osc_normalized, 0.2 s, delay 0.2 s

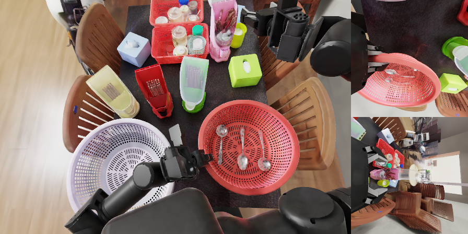R 540 -423 465, 90 -15 -42, -17 -98 -1, 79. L 201 -146 177, -3 -55 -83, -2 -83 55, 20. Camera 131 -68 937, 34 -2 -94, -32 -94 -10

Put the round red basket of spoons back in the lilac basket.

[0.000, 0.000, 0.000, 0.000, 0.000, 0.000, -0.50, 0.001, -0.001, -0.002, 0.000, 0.000, 0.000, 1.00]
